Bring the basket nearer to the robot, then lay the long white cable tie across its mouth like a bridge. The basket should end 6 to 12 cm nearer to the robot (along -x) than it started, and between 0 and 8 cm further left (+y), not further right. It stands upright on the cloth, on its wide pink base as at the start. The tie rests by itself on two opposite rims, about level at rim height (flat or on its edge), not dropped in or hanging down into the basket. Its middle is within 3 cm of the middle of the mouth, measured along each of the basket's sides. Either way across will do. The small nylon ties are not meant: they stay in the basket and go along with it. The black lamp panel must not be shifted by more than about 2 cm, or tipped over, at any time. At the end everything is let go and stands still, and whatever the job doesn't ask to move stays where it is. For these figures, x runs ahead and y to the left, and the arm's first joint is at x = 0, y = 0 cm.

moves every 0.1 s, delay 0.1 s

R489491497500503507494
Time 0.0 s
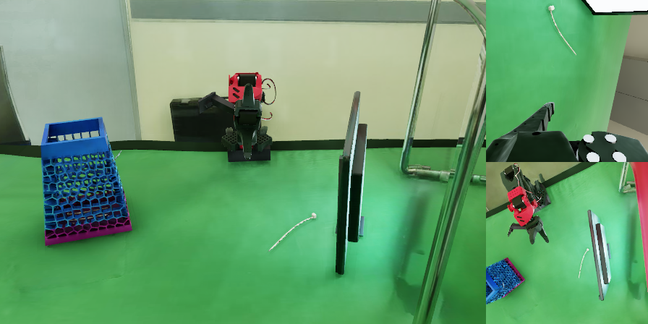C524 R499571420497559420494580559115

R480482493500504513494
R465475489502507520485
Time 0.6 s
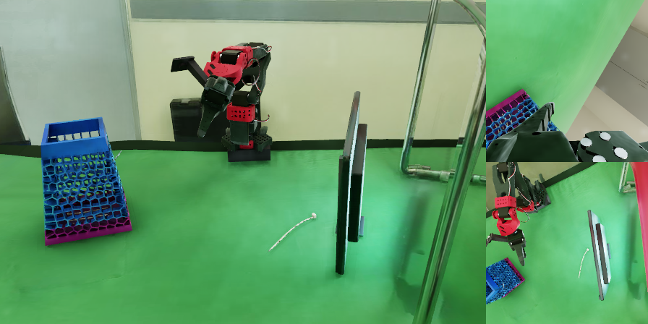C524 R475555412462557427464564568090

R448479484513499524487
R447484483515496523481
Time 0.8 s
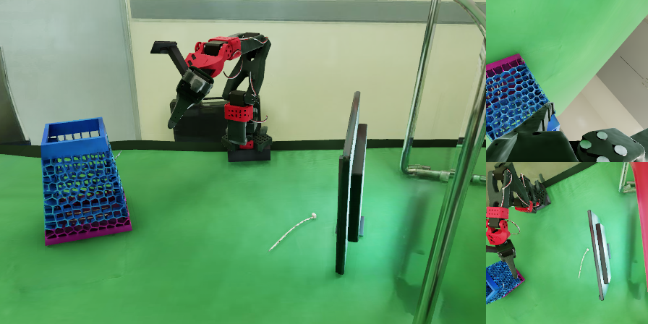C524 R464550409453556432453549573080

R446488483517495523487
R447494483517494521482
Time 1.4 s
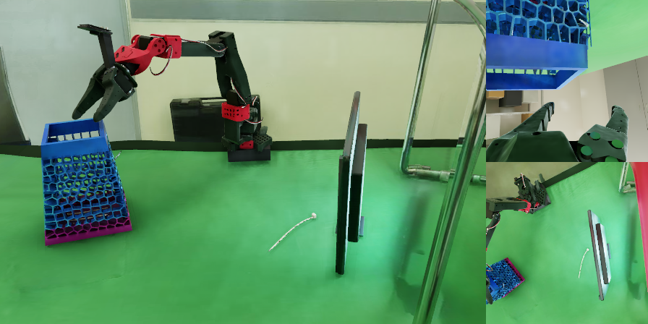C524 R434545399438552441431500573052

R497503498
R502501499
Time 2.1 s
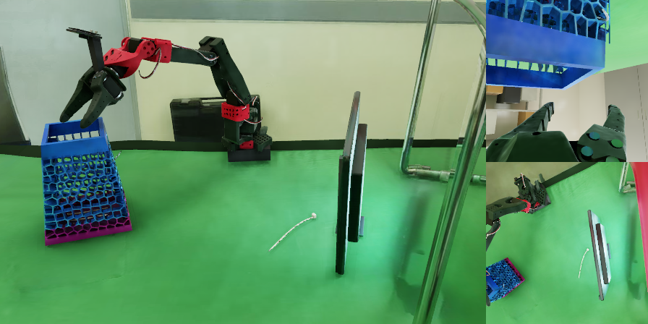C524 R433546399438553442431498572052

R501501499
R501501499
hold
R501511499503499497500
R501523499507500493500
R501527498507500493494
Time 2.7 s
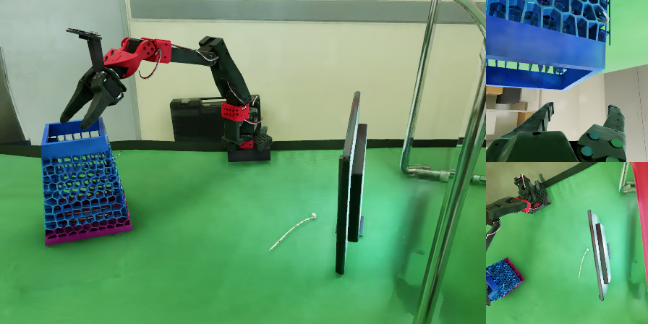C524 R433550399441559445431498572052

R500524497504499496494
R502512494502498498469
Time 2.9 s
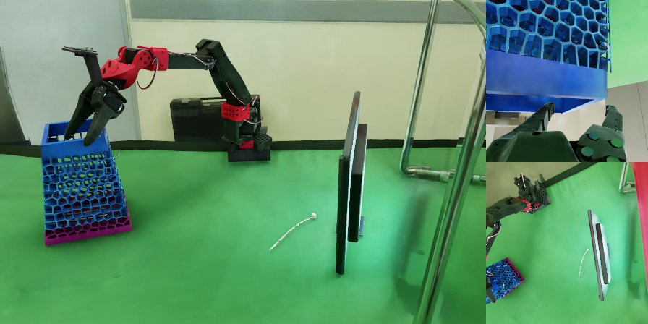C524 R433554399442562447431498572047

R503507490501497499471
R502501490500498500463
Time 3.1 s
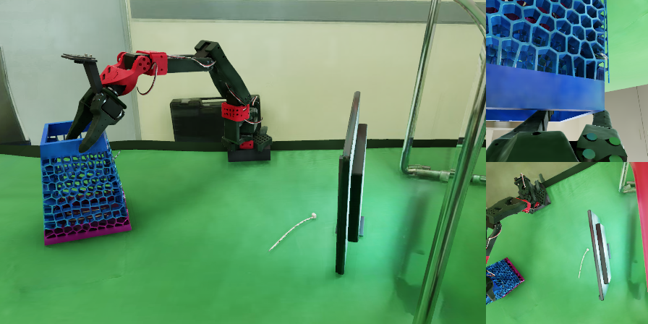C524 R434555397443562446430498571023

R502504494501498499477
R501504497500499500490
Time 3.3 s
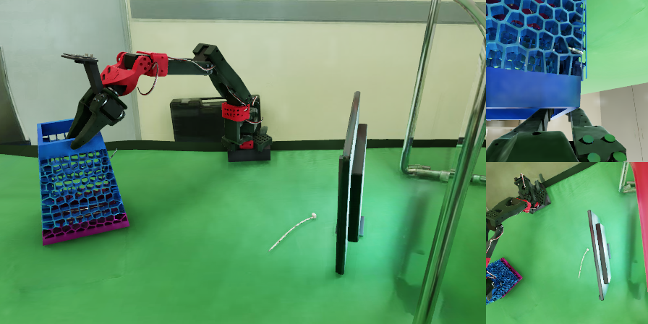C524 R434555396444562445429498570008

R500502499500500500493
R500503500501500499493
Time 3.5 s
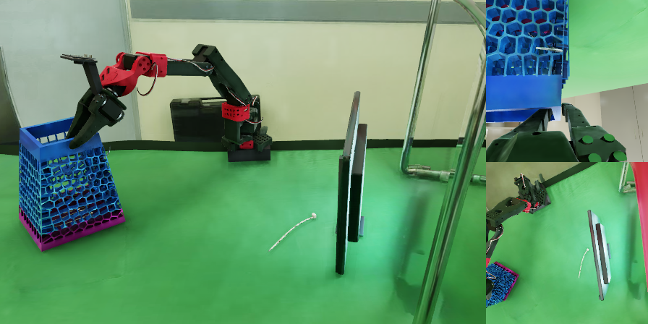C524 R434555396444562445429498570008

R501503499501500499493
R500503499
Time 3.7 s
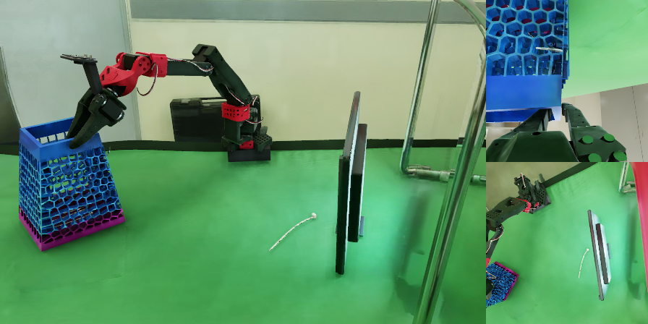C524 R434555396444562445429498570008

R500502499
R500502499
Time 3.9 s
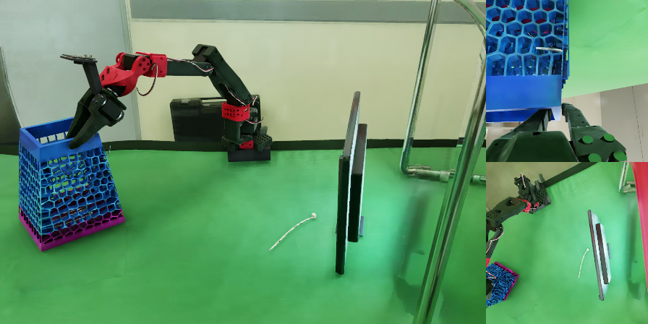C524 R434555396444562445429498570008

hold
R501502500
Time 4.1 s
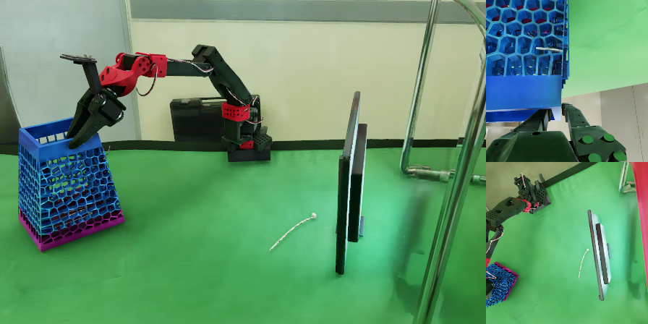C524 R434555396444562445429498570008

hold
hold
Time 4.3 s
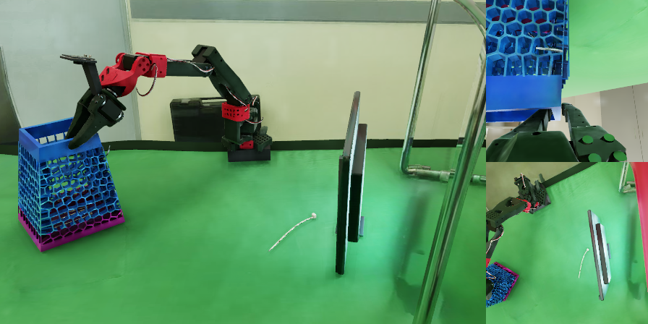C524 R434555396444562445429498570008

R505494507
R510486515500501500493
R517485525499502500493
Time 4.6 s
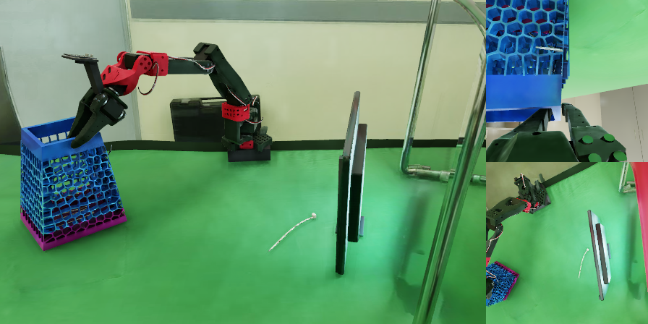C524 R436555398445565447429498570008

R521485531498503501493
R523488533498503502493
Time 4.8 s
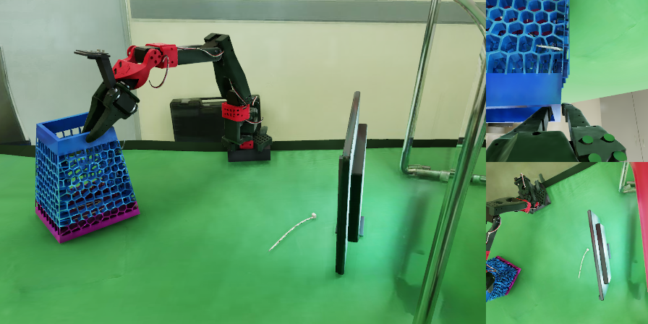C524 R442554404447567448429498570008

R522491533497503503493
R517495529496503503493
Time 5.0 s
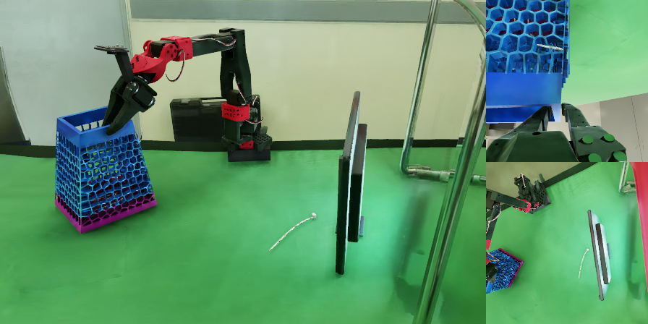C524 R447554410447567449429498571008

R513499525496503504493
R509502517497503503493
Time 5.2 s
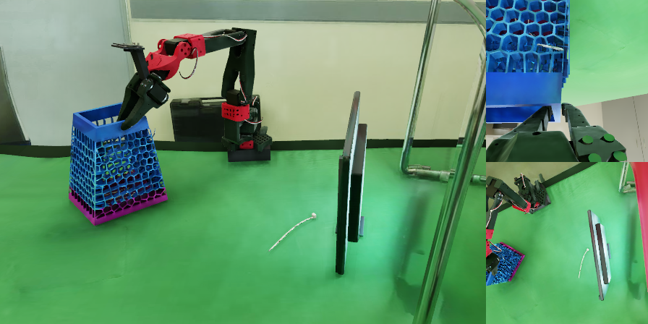C524 R450555415445565448430498572008

R505505512498502502493
R501504508
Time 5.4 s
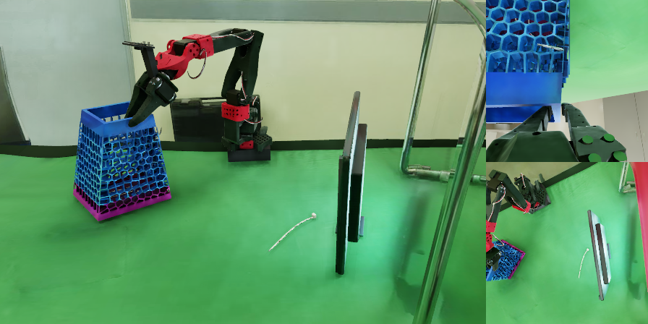C524 R451554416443562447431498572008

R500504505
R498503506500503499519
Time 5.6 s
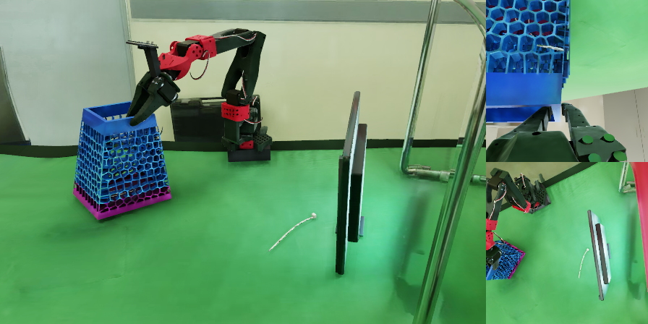C524 R451554417442561446431498572008

R496503508501504499519
R497502506500503499515
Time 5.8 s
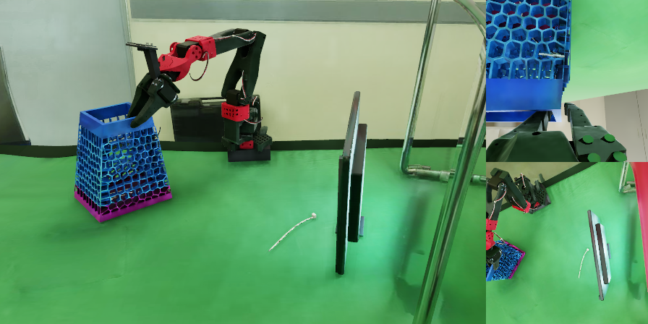C524 R451556418442563448432498573022

R497498503
R498497502
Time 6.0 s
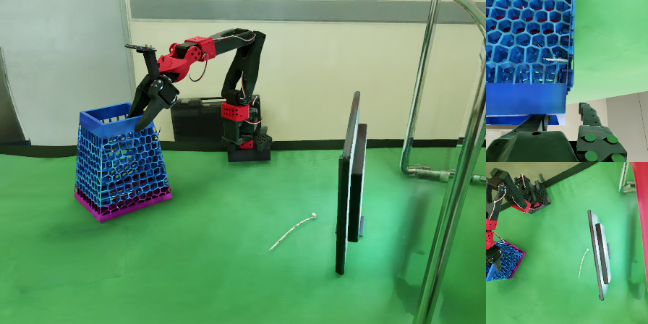C524 R451556418442563449432498574025

R498498502
R498497502
R498497502
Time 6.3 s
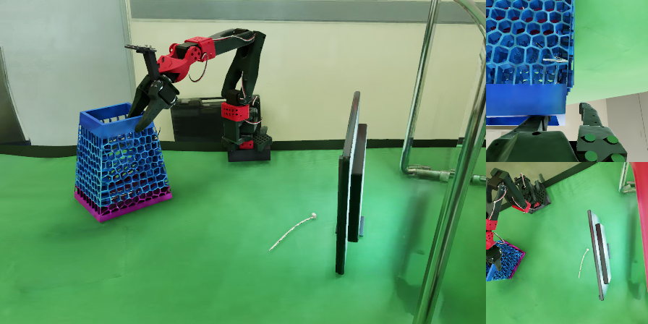C524 R451556418442563449433498574025

R499497502
R500498501
